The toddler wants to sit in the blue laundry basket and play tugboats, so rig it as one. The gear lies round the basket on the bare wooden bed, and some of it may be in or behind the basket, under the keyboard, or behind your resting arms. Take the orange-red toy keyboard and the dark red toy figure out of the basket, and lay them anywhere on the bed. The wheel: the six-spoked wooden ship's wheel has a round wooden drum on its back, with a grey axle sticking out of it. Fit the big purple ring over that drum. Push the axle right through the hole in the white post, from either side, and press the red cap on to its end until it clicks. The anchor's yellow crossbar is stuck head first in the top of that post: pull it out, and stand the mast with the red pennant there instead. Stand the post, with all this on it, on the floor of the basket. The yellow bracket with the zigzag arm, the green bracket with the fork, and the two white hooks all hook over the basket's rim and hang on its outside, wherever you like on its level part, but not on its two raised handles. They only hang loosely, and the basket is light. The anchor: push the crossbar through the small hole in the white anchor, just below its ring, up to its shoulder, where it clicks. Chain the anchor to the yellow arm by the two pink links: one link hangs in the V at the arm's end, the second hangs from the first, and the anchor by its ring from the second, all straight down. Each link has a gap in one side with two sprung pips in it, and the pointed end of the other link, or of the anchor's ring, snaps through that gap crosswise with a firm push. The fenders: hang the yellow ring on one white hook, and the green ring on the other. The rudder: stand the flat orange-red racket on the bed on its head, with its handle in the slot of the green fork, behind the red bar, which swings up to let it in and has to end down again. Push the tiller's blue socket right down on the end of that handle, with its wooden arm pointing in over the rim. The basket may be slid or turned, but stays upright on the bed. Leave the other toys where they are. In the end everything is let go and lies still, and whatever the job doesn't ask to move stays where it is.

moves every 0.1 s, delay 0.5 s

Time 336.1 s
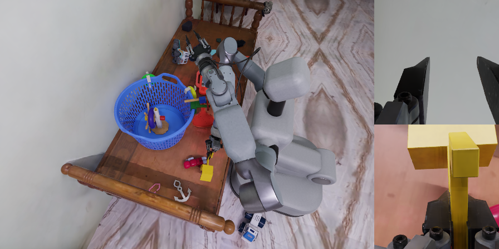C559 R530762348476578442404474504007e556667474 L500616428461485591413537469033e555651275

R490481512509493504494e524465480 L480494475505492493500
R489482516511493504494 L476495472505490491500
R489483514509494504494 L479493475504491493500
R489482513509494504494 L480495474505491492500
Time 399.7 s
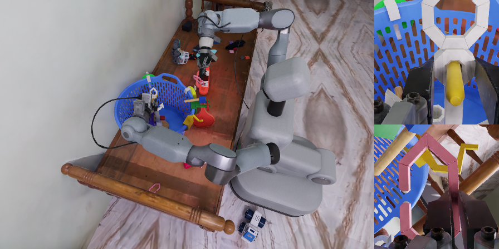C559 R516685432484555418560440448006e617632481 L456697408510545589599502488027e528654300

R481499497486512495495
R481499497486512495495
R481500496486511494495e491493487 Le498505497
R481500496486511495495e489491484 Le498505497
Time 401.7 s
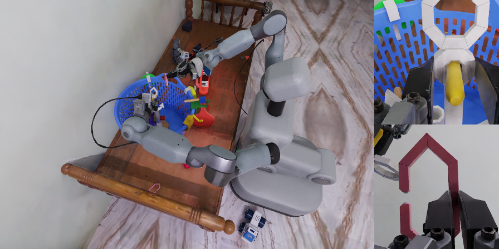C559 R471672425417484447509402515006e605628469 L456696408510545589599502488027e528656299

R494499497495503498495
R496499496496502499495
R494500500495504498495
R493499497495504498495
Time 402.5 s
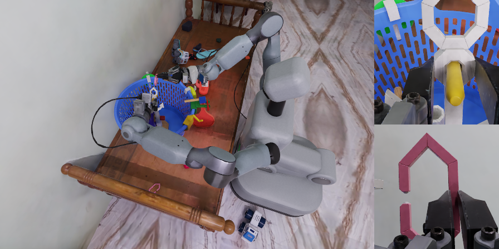C559 R461670422407480470507408539006e599630470 L456696408510545589599502488027e528657298

R500500498
hold
hold
hold
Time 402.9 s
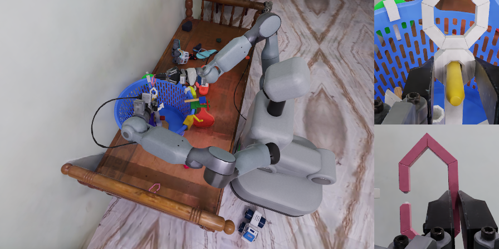C559 R458669422405480477508411545006e597631470 L456696408510545589599502488027e528657298

hold
hold
hold
L500497502
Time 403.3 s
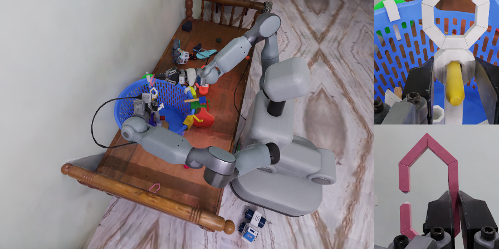C559 R458669421405481477507411545006e596631470 L456696408510545589599502488027e528657299

L501493503
L501490503500501500490
L501492502
Re499503505 L499495501
Re498504506 L500495501
L500492503
R500502497 L501491503
R500504497 L500492502
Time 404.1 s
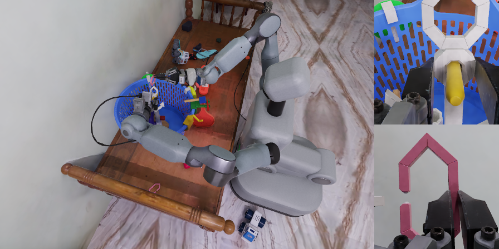C559 R458669421405481477507411545006e596631471 L456694409511546588599502487027e528656300

R500505496500499499495 L500493501
R500506495 L501493501501500501490
R500506496 L501492501e500503496
R500507496501499499495e497504506 L501491501502501501490e499504496
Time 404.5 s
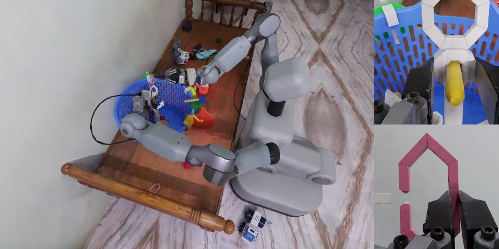C559 R458669422405481477507411545006e596632472 L456693410511546588599501487027e527656300

R500507496e498504507 L500493501
R500507498500499498495 L499495500
R500505499 L499495500
L499496500
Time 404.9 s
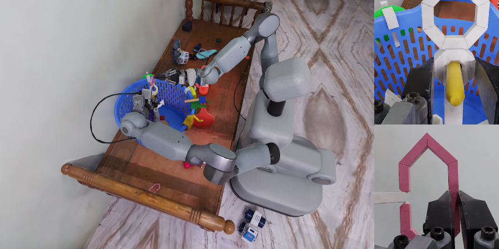C559 R458670421405481477506411545006e596632472 L457692410510546588599502487027e528656300

R500496501500501501495 L500494502
R500493502 L500492505
R500490502499501502495 L500491506499499500490
R499490502 L500492505
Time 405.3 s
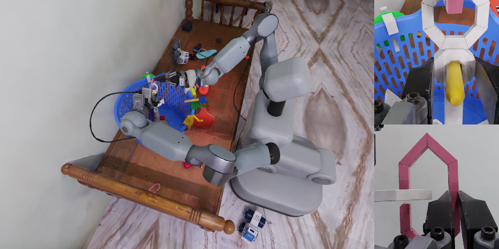C559 R458672420405483475504410544006e595633474 L457690411511545589599502487027e527656300

R499493501 L500493502
R500496500 L499496500
L499497500
L500497500
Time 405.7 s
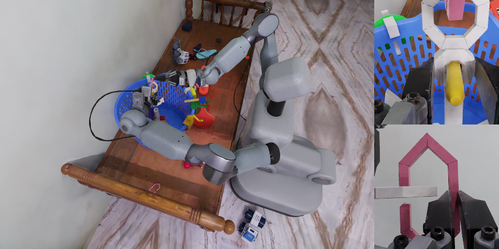C559 R458671421404482477506411545006e596633474 L457689412511546588599502487027e527656301

L500498500
L500498500
L500498500
L500498500
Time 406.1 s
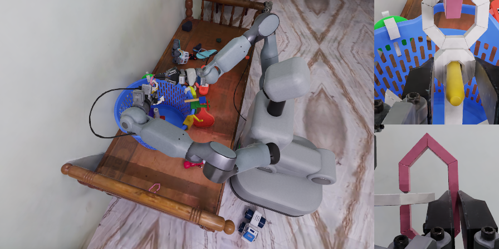C559 R458669421405481477506411545006e596633474 L457687413510546588599502488027e527655302

L500498500
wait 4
L500503506504500499490
L499506511508500499490
L501510508506500498490
L503509508508500497490
L503504509511501498490
L503509507510501498490
L502506504506501499490
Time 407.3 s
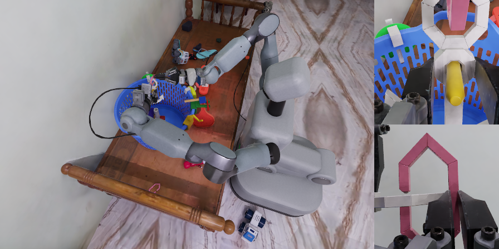C559 R458669421405481477506411545006e596633474 L456687415510540591599503488027e527656301

L502504504506501498490
L502503506509500498490
L502507506510500498490
L503507506508501498490
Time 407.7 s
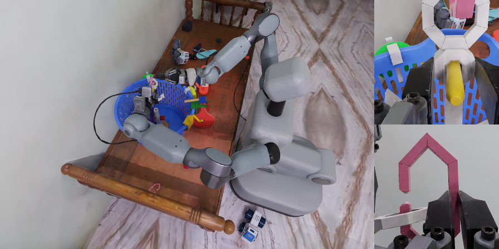C559 R458669421405481477506411545006e596633474 L456689418511528596599502488027e525661298

L502505503504501499529
L501502501501500499529
L500500500500500499525
L501501500500500500508
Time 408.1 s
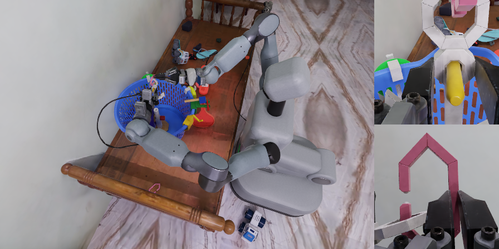C559 R458669421405481477506411545006e596633474 L457690420511516598599502488027e523666296

hold
hold
hold
hold
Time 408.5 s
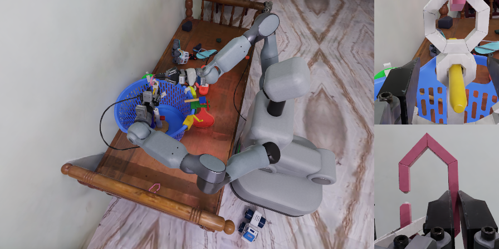C559 R458669421405481477506411545006e596633474 L457690421512513599599502488054e522668296

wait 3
L498499485
L496497470
L493496470
L495499471498500501500
L497502467496501502500
L494501462496500502500
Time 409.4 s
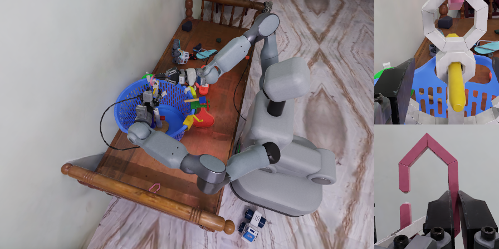C559 R458669421405481477506411545006e596633474 L458690420512512598599502487054e522669294

L495500477
R499501499493498499495 L498509480492500504505
R498502498486497498495 L504519475486502507505
R498503499490498498495 L501509482491501505500e506499493
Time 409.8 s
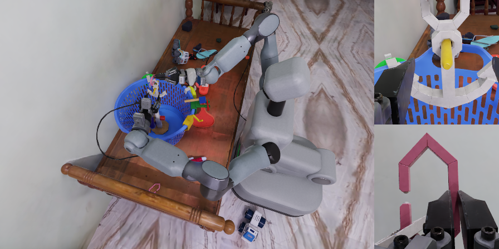C559 R458669421405481477506411545006e596633474 L456690406513515598599503486054e525669289

R499503497489498497495 L500510481491500505500e506500493
R498503497484497496495 L503518475487502508500
R498504495483496496495 L504519471485502509500
R498504496483497496495 L504520471485502509500
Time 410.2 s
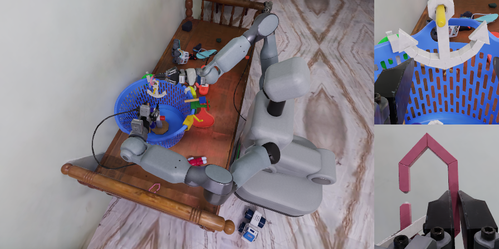C559 R457669421405480477504416554006e595635476 L456694396513528595598508484058e528668286

R498503496483497496495e492518518 L506520471484503508500
R498503495483496496495e492519518 L506520471484503508500
R498503496482496496495 L505520472485503509500
R498503496482496496495 L506521472485503509500
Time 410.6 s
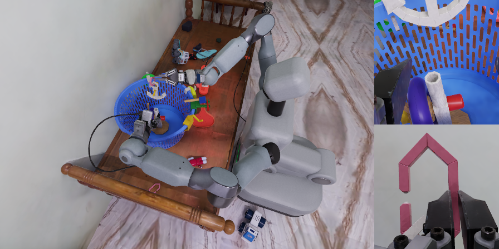C559 R457670420405481477498428570006e593639481 L457701386511546588597515480058e532665284

R498502497490498498495 L504512483491501505500
R498502497490498498495 L504511484491501505500
R498503496485497497495 L504519474486502507500
R498504496483496496495 L506521471484503508500
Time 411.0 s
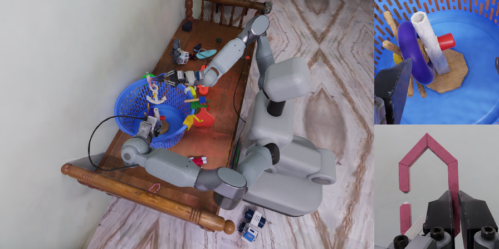C559 R456672419404481478491449585006e590645487 L459710373507566575593522472058e537661282

R498504496482496496495 L506521472484502509500
R498502497482497496495 L507521473485503509500
R498503496483496496495 L508521472485503508500e519485499
R498502495483496497495e491524513 L507523472484502508500e518484501
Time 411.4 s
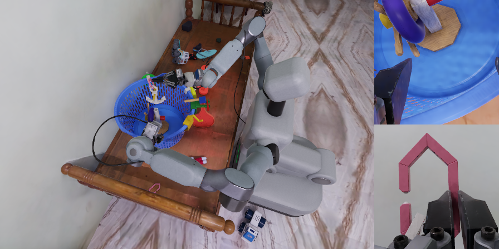C559 R455673417404481478485470594006e587651491 L460718362500581559590526464058e542657280

R498503497482497496495e490527514 L507523471483502508500
R498503496482497496495 L508524474484503508500
R498502495482496497495 L507525476484503508500
R498503496482496496495 L507528478484503508500
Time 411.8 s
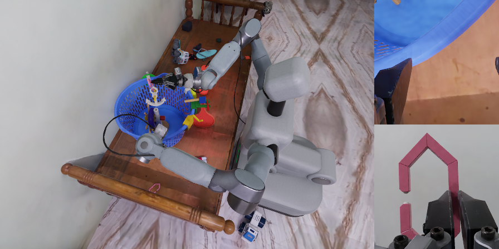C559 R454674416404481478480492598006e584657494 L461725352491590542585529456058e548654278

R498503497483497496495e492529511 L507530478484503508500
R499501496483496497495e491533510 L508532480484502508500
R498504497482496496495 L508533482484502508500
R499501499489498498495 L508535485484503507500
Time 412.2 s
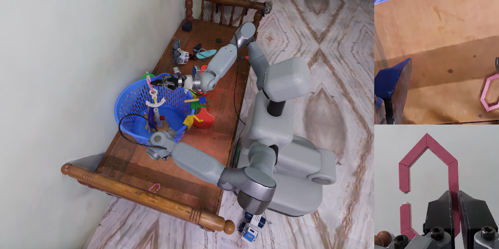C559 R453675415404481479475519595006e581666499 L463735340480596520580528446058e554649278

R500499498 L507537487484503507500
Re497514503 L507526492490502503500
Re497517504 L508527494490502503500
L501530491487501507500
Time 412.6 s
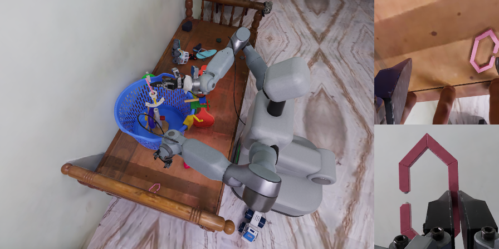C559 R453676414404482479473545585006e578676502 L463748330465593496573525437058e555645281

L508530494490502503500
L506528494490502503500
Re498511502 L502527493489501505500
Re498513503 L506529495490502503500
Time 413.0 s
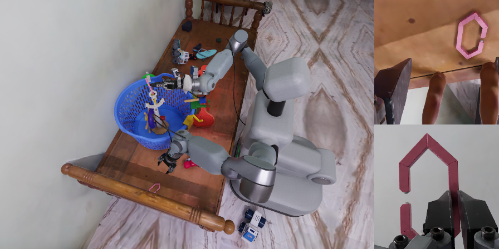C559 R453676413404481479473546584006e577680503 L463758327455587481570521431058e551643288

L504517497494501502500
L503514498495501502500
L500513498495501503500
L503515497495501501500e485502526
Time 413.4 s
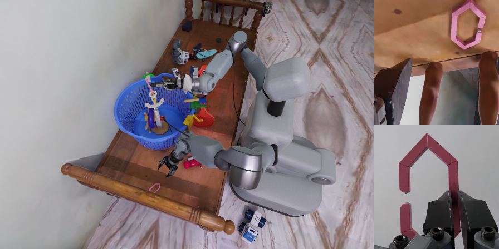C559 R453676413404481479472546584006e576682503 L464767325450581471567516428058e544643296

Re498511502 L502512497495500501500e488500527
Re498512502 L502510495495500502500
L502510497497500501500
L502508496496500501500e496493542
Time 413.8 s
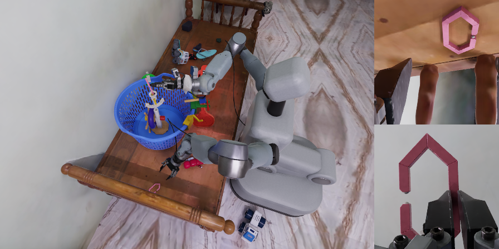C559 R453676413404481479473547584006e576686504 L465774324445576465565512425058e536644306

L500507495496500501500e497494548
L499505495496501501500
Re499507501 L500504496
Re499507501 L500502497e499500510
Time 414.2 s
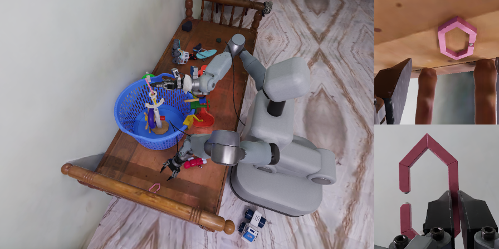C559 R453676413404481479473547584006e575687504 L465778324444573462565510424058e532644318

L500500498e500499508
L500500498
hold
hold
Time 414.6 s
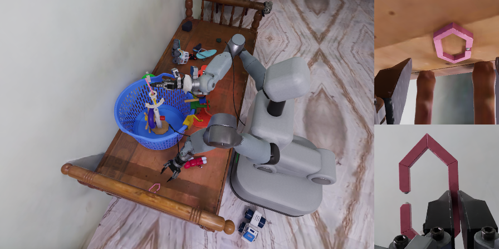C559 R453676413404481479472546584006e575688504 L465780323442571460564508423058e531643327

hold
hold
L492506492
L484513487
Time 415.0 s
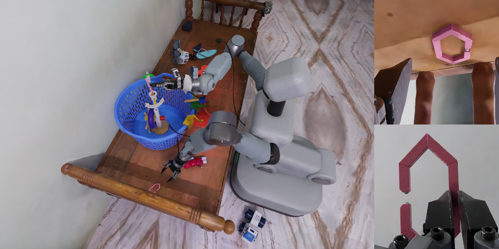C559 R453676413404481479473547584006e575689504 L465780323442571459564508423058e530643329

L482516485
L484515487e487513506
L486513489499500501500e490511509
L492507493
L495506495
L493506496
L493507495
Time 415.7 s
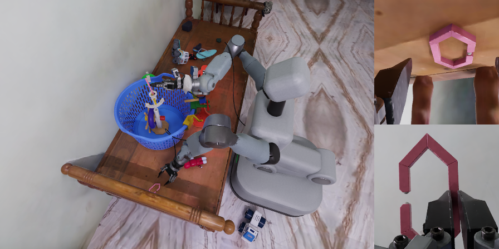C559 R453676413404481479473547584006e575689504 L459786317442571459564508423058e526647329

L495507496e496505507
L495506497e497504509
L495505497
L495505496
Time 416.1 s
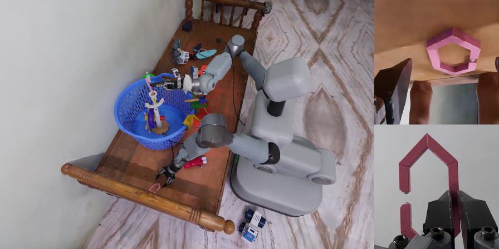C559 R453676413404481479473547584006e575689504 L456788315442570459564508423058e524650331

L497505497
L498503498
hold
L499501500500500500460
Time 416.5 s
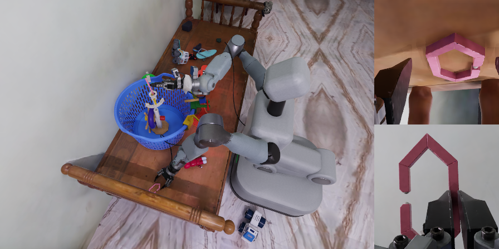C559 R453676413404481479473547584006e575689504 L454791314442570459564508423058e522652332

L500501500500500500460
L500500500501500500460
L500500500501500500460
L500500500500500500460e501499504
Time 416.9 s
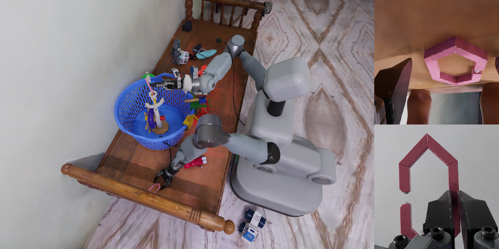C559 R453676413404481479473547584006e575689504 L453792313442570459564508423058e521653332

L500500500500500499460e500499505
L500501500
L500500500
hold
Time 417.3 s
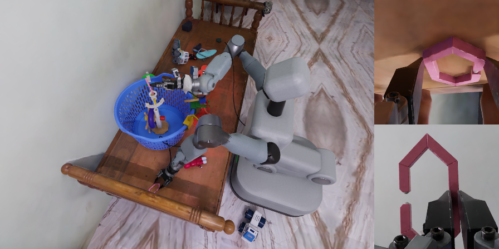C559 R453676413404481479473547584006e575689504 L453792313442570459564508424042e521653333

hold
L501486501
L501471501
L498466501
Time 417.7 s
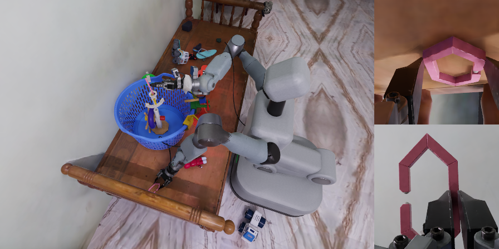C559 R453676413404481479473547584006e575689504 L453792313442570459564508424042e523651333

L500468506506499499490
L502467511510498498490
Re499507501 L499465511510498499490
Re498508501 L501467514512498497490e531480461
L502467516515497497490e532484454
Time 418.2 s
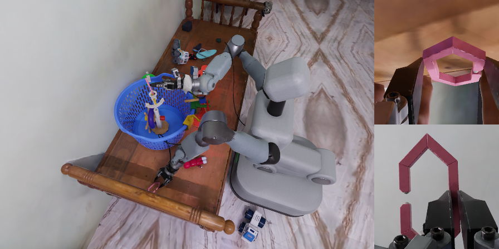C559 R453676413404481479473547584006e575689504 L453783314443571459564508424042e528646332

L497472515513497499490
L498472515512497498490
L500470517514497497490
L496471514512498499490
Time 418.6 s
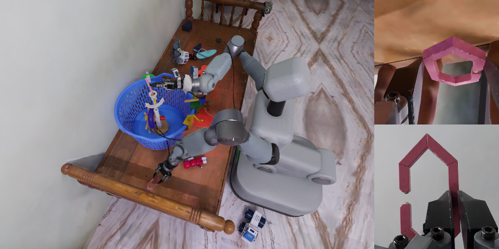C559 R453676413404481479473547584006e575690505 L455772318448579468567515427042e539636324

L498472514512498498490
L501470517514497497490
Re499507500 L497471514512498499490e515503474
Re499507500 L497472514512498498490e513506474
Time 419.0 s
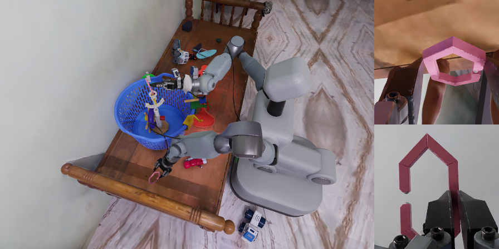C559 R453676413404481479473547584006e575691505 L456761325453587483571526434042e550632311

L500469517515497497490
L497471514512498499490
L498472514511498498490
L501469517514497496490
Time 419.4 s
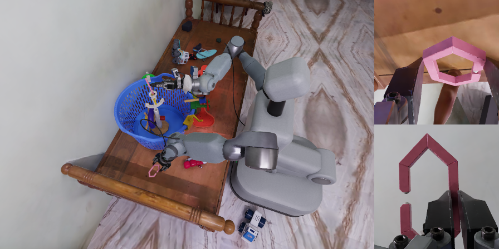C559 R453676413404481479472546584006e575692505 L457750331457590497574533442042e557632302

L497471514512497499490
L497472513512498499490
L501470517514498496490e503512479
L498472512512497498490e502511482
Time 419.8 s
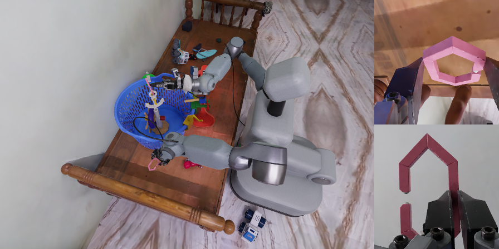C559 R453676413404481479473547584006e574693505 L458741337462592512578538451042e562634293

L498471514512497498490
L501469516514497497490
L498472513512498498490
L499473513512498498490
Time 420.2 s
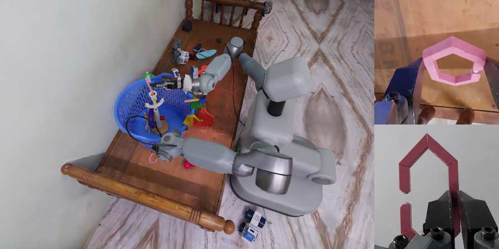C559 R453676413404481479473547584006e574693505 L459730343467590528582542462042e564637287

Re499505500 L500469516514497497490
Re499506500 L500474512511497498490
L500473512511498498490e498512487
L502469516514498496490e497515485
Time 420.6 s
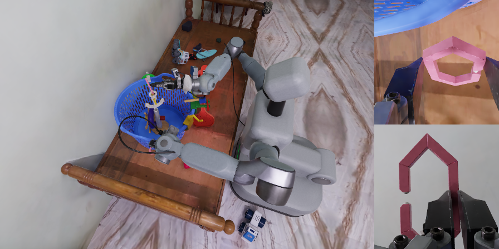C559 R453676413404481479473547584006e574693505 L459719349469585542585545473042e565640282

L499473513512497497490
L499475513512497497490
L501471516514497496490
L501475512511498497490
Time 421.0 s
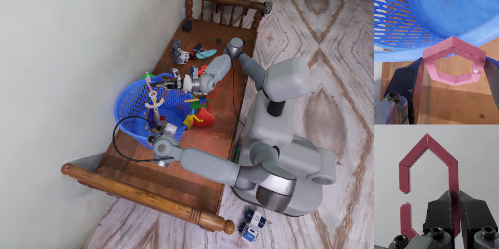C559 R453676413404481479473547584006e574694505 L460709355471578555588544483042e565643278

L501475512512498497490
L501470515516497496490
L500478510511497498490
L501478510512497497490
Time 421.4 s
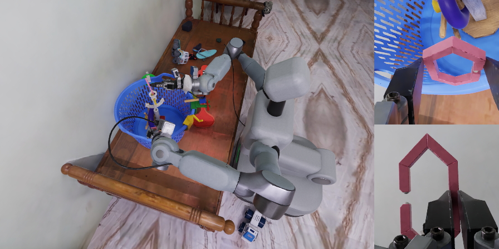C559 R453676413404481479473547584006e574694505 L460697362472567569591541496042e564648274

L503472516517497495490e497519486
L503472515518497495490e496523484
L504474515518497495490
L503478513518497495490
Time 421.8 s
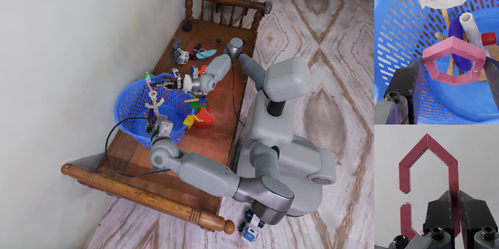C559 R453676413404481479473547584006e574694505 L461686368473553580593536508042e564653270

L504480512518497495490
L504482511518497495490
L504484511518498495490
L504487509518498495490
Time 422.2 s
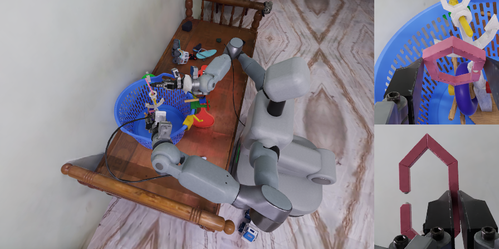C559 R453676413404481479473547584006e574694505 L461674374471533590594526521042e563660264

L503490508518497494490
L504492508518497494490e496532488
L505492508518498495490e496530490
L505491508518498495490
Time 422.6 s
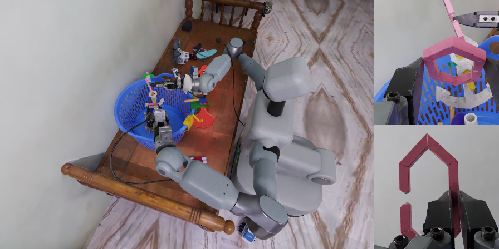C559 R453676413404481479473547584006e574694505 L462667377468512594594514530042e563669260

L504492508518497494490
L502500512512499496490
L501507515505500498490
L498507513
